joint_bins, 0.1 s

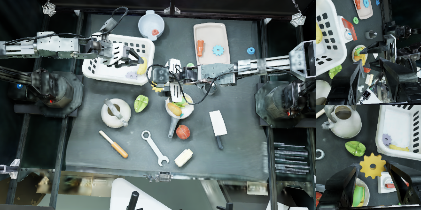R joints -2 7 18 -9 21 -1, 19 44 146, 6 67 -74, 99 7 15, 51. L joints 12 -31 44 -3 23 -71, 65 116 239, 14 -79 -59, -17 -61 78, 33. Camera -287 27 1003, 26 2 -97, 5 -100 0

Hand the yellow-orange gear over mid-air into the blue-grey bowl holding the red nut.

126 126 130 127 125 128 154 128 129 129 130 126 127 136
